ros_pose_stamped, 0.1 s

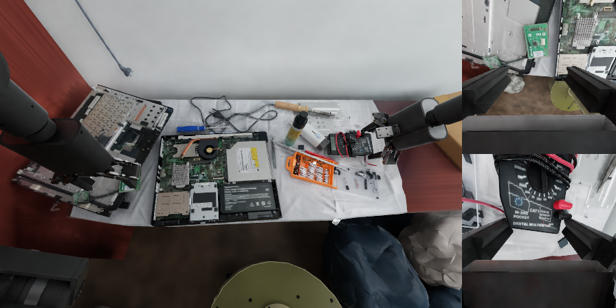R 543 -279 32, 27 0 -96, 96 -1 27, 76. L 404 423 131, -1 1 -100, 1 -100 -1, 78. Camera 240 184 555, 48 -5 -88, -6 -100 2
right_pose: {position: {x: 0.5433, y: -0.2785, z: 0.0318}, orientation: {x: 0.705, y: 0.696, z: 0.097, w: 0.095}}
right_gripper: {position: 0.0755}
left_pose: {position: {x: 0.4041, y: 0.4227, z: 0.1310}, orientation: {x: -1.000, y: -0.004, z: 0.007, w: 0.004}}
left_gripper: {position: 0.0776}

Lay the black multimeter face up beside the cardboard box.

right_pose: {position: {x: 0.5456, y: -0.2785, z: 0.0300}, orientation: {x: 0.703, y: 0.698, z: 0.097, w: 0.095}}
right_gripper: {position: 0.0775}
left_pose: {position: {x: 0.4042, y: 0.4225, z: 0.1310}, orientation: {x: -1.000, y: -0.003, z: 0.006, w: 0.003}}
